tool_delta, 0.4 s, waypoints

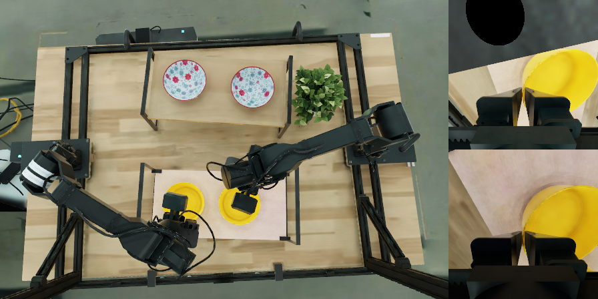R 53 943 81, -23 96 -15, -31 -22 -93, 2. L -134 941 -27, 21 96 18, 17 -22 96, 2. Camera 1029, -1 98 19, 100 1 0

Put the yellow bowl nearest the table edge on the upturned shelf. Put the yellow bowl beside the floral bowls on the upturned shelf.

R500498501501501500512 L500499501500501500511
